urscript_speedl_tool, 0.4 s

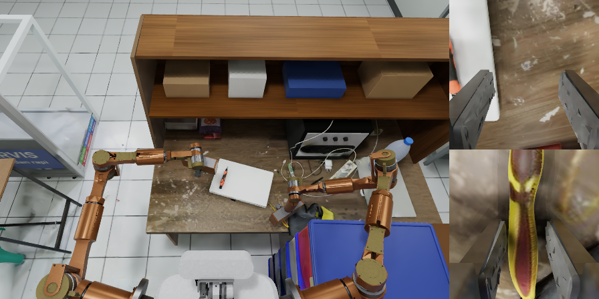R 308 1321 344, 2 100 -3, 84 0 54, 19. L -87 1189 538, 3 100 9, -96 0 28, 34. Camera 1338, 2 88 48, 100 -2 0

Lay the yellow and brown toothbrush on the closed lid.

speedl(in_tool([0.003, 0.000, -0.014, 0.00, 0.01, 0.00]), a=5) # right
rq_move(242) # right
speedl(in_tool([0.000, 0.000, 0.000, 0.00, 0.00, 0.00]), a=5) # left
rq_move(157) # left
